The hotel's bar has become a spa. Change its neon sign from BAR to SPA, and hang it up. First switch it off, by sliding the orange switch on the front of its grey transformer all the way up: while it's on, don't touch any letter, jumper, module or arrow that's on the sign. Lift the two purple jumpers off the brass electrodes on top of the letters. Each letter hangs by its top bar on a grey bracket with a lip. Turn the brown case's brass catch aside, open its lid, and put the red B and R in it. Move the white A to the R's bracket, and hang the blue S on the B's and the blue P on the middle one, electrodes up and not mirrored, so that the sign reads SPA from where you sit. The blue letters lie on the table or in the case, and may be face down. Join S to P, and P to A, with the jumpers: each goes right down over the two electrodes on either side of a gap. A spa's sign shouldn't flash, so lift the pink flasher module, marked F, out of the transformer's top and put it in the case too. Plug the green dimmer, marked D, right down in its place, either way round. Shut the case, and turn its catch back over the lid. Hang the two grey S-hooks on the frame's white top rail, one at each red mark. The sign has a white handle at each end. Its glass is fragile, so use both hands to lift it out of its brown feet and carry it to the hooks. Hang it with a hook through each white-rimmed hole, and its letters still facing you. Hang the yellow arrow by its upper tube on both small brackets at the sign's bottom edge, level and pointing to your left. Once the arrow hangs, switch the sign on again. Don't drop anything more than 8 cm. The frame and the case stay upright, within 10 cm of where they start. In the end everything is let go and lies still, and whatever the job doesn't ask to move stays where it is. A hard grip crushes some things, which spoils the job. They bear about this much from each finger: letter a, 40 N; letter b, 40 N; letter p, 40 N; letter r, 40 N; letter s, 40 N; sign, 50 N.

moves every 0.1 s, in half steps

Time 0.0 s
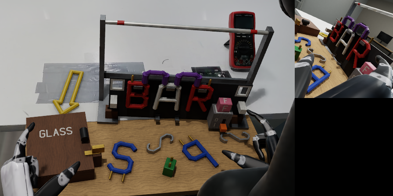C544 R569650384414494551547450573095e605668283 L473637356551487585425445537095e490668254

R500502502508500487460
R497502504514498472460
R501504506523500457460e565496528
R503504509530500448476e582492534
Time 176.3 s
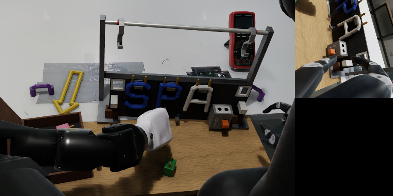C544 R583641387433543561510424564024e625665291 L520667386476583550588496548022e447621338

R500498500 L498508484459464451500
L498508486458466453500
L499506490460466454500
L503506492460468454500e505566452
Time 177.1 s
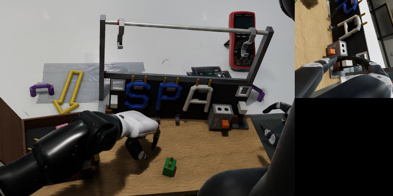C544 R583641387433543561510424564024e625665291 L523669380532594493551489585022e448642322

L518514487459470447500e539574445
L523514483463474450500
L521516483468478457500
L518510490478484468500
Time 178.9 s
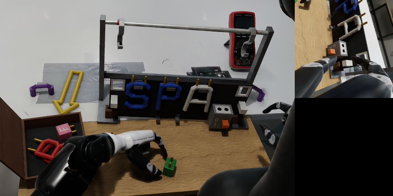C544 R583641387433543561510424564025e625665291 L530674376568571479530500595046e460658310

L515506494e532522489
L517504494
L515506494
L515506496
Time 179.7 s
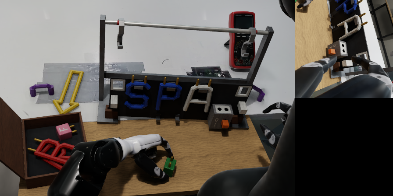C544 R583641387433543561510424564025e625665291 L534675375568570479529500596046e468662307

hold
hold
hold
L500500500502500500460
L500500500502500500460
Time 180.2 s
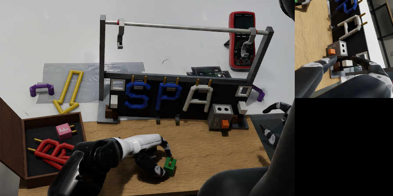C544 R583641387433543561510424564025e625665291 L534675375568570479530499596031e468662307

L500500500500500500472
L500500500500500500472
L500500500500500500472
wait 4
L498482502
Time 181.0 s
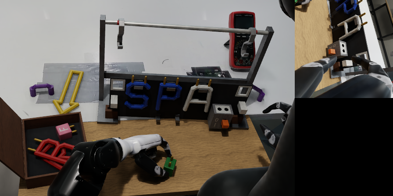C544 R583641387433543561510424564025e625665291 L534675375568570479530500596031e468662308

L497462504
L501468506511506510490
L502482510523512522490e515500518
L508494511531520533490e519498523
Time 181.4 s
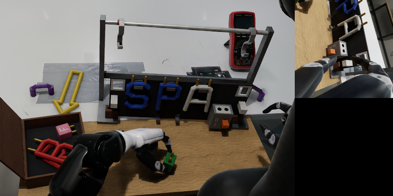C544 R583641387433543561510424564025e625665291 L533672376559579483535494594031e468661311

L525490512537524536490
L532488513540528540490
L534488513542530543490
L536490517542530543490
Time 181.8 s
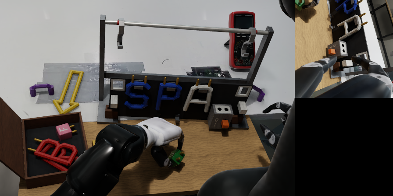C544 R583641387433543561510424564025e625665291 L538671379531595500554482583031e470658318

L538492518542530543490
L538494520542530545490
L538494520540530544490
L537496522540530544490
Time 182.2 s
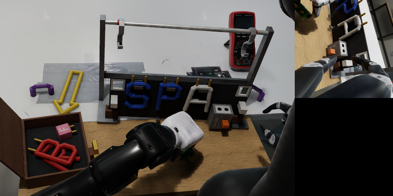C544 R583641387433543561510424564025e625665291 L543670383506597522572480567031e472654326

L535496521542530545490
L534498517542530545490
L532498515540528544490
L527500512535526538490
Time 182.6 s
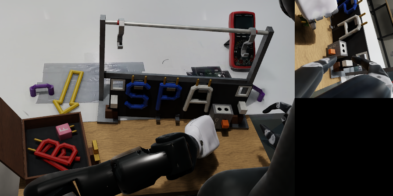C544 R583641387433543561510424564025e625665291 L549671387481582553589491545031e476649334

L521500509531522533490
L513500506523516524490
L512500502514512516490e502474527
L508498503507506507490e499476522
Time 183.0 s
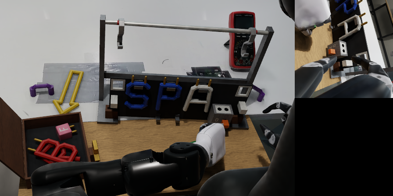C544 R583641387433543561510424564025e625665291 L551672387476572565593499536031e478646338

L501494506506502503490
L497498506
L495500503
L495500503
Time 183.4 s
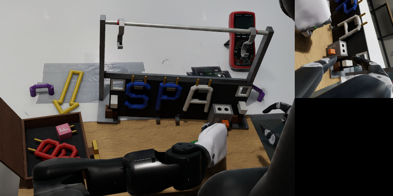C544 R583641387433543561510424564025e625665291 L552671387476570567594500535031e478645339

L495498505
L495498503
hold
hold
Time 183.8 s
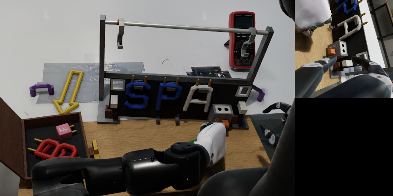C544 R583641387433543561510424564025e625665291 L551671388475570567594500535031e478645339

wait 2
L502508500
L502514500
L501520496
L503518494496502499490
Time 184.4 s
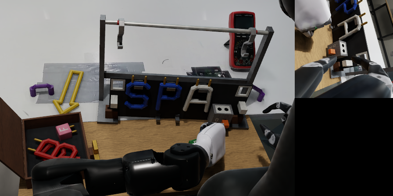C544 R583641387433543561510424564025e625665291 L551672389476569568594499535031e477645339

L503518494e498498500
L501518496
L498520498
L498512498
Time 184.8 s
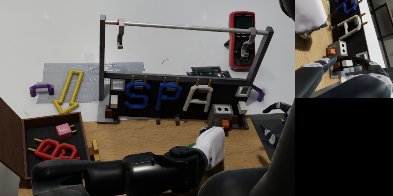C544 R583641387433543561510424564025e625665291 L552675388476570567594499534031e477645339

L498506498
L501504496
L501504496
L500504498
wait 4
R519512509497506508500 L500500498500500500525
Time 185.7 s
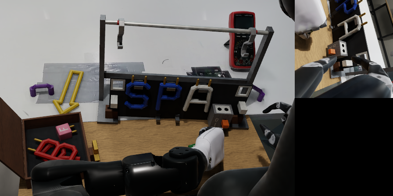C544 R583642387433542561511424565025e625665291 L551676388476570567594500534031e477645338

R536524519493512517500 L500500498500500500525
R550538528493516519500 L500500500500500500521
R552542528493516519500 L500500500500500500506
R543534521492514515500 L503488496
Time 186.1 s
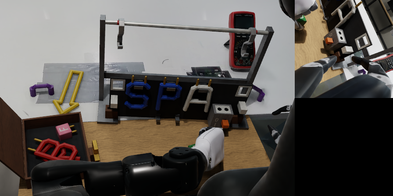C544 R592648392434537565526430566025e624666290 L551676388476570567594500534046e477645338

R528524514494512513500 L505478491
R513510506497506508500 L508458485
R504506501 L513442480
L514448490483502491500
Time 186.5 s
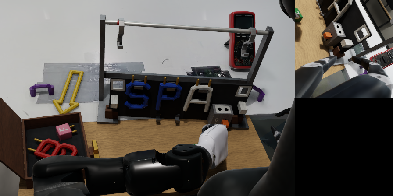C544 R594650394435536567531432566025e623666289 L552669384477573564594500535046e478643341

L508468499462502484500
L495474518450498480500e480442539
L486478528444496480500e474434541
L482480538444496480500
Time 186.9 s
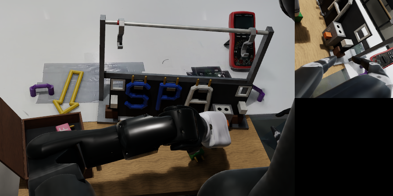C544 R594650394435536567531432567025e623666289 L554667383490595530594500533046e476635346

L482490538442496479500
R500498500 L485500532448496482500
L486506528456494485500e496454524
L493506519469496489500e497456522
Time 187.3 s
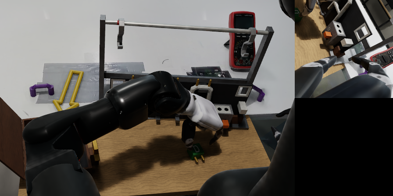C544 R594650394435536567532432567025e623666289 L553667386502600495594499534046e475628350

L489504517481498495500
L495500509490500497500
L497500506
L502496502
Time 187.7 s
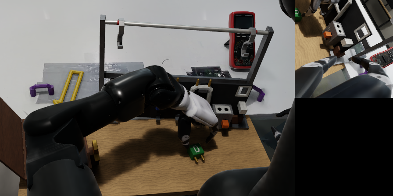C544 R594650394435536567532433567025e623666289 L551668388504599487593501536046e475625352

L502496500
L502496500
L502496500
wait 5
L500512500
L500524498500502500500
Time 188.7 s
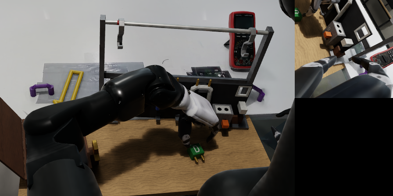C544 R594650394435536567532433567025e623666289 L551668388505599488594500535046e475624352

L498528498
L503526496498502502500e501484508
L505522497e500476512
L495512503
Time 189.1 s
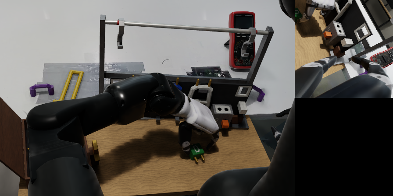C544 R594650394435536567532433567025e623666289 L552673387504599486595500532046e475623353

L493510505
L493514503
L493518503e497482508
L496516501e497474510
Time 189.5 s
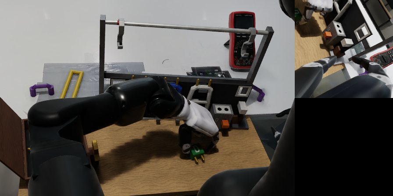C544 R594650394435536567532433567025e623666289 L553675387505599486595500532046e475622353

L489508504
L491500509
L493500505
L495500503
L495500503
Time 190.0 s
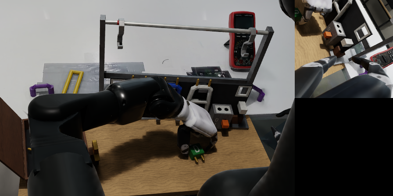C544 R594650394435536567532433567025e623666289 L552676387504599487594501533046e475620354

L495500503
hold
hold
hold
L500500500500502500460
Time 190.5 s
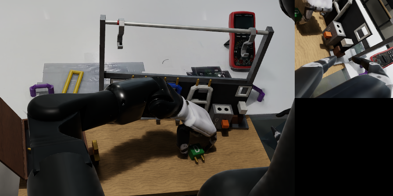C544 R594650394435536567532433567025e623666289 L552676387504599487594501533039e475620354

L500500500500502500460
L500500500500500500472
L502500500500500500472
L502500498500500500472
